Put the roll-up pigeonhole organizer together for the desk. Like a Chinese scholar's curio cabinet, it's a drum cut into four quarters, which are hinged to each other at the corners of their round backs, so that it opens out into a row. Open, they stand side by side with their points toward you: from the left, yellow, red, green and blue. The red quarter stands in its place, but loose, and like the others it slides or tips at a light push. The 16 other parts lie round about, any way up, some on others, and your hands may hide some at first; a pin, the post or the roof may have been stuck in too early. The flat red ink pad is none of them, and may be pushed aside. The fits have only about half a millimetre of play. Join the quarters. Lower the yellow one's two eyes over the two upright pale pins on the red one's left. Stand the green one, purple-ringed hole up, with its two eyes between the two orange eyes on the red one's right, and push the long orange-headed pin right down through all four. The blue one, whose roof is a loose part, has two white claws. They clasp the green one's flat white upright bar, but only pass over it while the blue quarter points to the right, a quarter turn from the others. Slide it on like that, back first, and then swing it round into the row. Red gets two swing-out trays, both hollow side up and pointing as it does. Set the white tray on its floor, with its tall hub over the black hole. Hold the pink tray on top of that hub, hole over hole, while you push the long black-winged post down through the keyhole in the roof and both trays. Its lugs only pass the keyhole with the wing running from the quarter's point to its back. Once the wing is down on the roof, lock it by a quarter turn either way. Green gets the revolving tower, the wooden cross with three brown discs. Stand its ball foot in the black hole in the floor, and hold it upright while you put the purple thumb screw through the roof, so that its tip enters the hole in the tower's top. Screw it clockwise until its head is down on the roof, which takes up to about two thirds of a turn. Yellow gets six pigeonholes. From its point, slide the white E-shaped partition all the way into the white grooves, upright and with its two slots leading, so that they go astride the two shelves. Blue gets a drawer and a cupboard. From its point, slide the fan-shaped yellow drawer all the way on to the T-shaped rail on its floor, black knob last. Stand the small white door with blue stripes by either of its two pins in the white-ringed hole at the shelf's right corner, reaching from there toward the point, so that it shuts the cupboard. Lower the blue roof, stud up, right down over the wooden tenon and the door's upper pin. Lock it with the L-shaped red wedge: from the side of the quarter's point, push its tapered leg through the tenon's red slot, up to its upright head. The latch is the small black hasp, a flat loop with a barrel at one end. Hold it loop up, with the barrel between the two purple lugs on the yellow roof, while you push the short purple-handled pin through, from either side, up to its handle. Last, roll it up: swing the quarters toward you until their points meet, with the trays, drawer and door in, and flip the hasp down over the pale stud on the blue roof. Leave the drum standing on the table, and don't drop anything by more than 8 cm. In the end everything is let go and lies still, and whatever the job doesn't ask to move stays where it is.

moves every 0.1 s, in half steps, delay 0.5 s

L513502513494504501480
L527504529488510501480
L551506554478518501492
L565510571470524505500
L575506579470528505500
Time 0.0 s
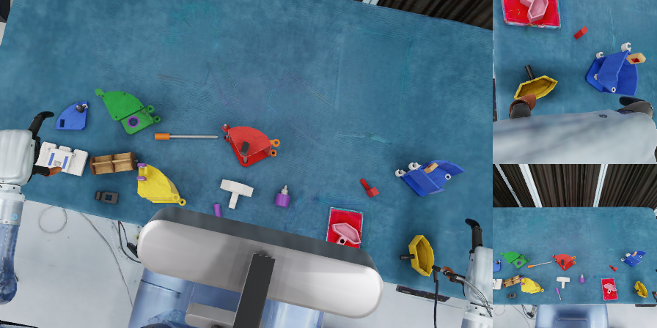C579 R606733251482585550524455586102e600662174 L395729304548580536497460592105e369657231

L571506578468526505500
L559506569473522506500
L551504560479520505500
L534506543485514505500
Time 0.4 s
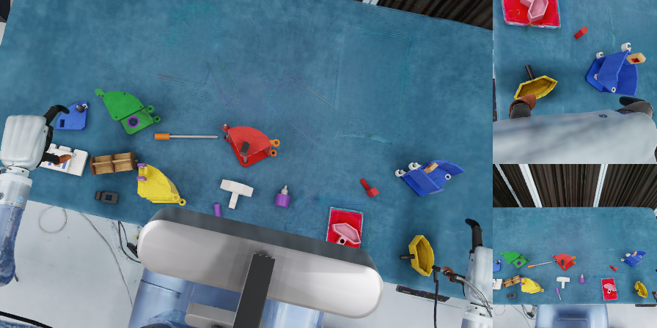C579 R606733251482585550524455586102e600662174 L403731312550584522505472596086e372652237

L524504534489512505500
L514504515494506501500
L501504506
hold
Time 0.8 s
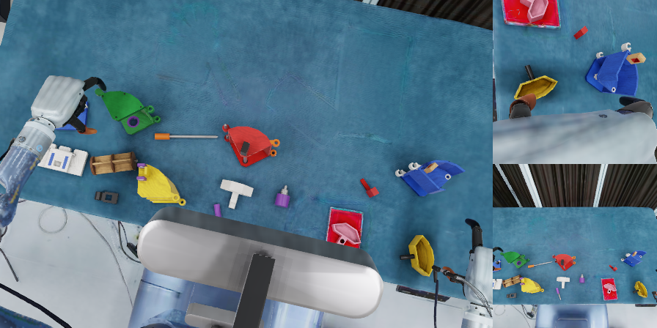C579 R606733251482585550524455586102e600662174 L417733326551586495522493597086e380643250

hold
hold
hold
L506516499
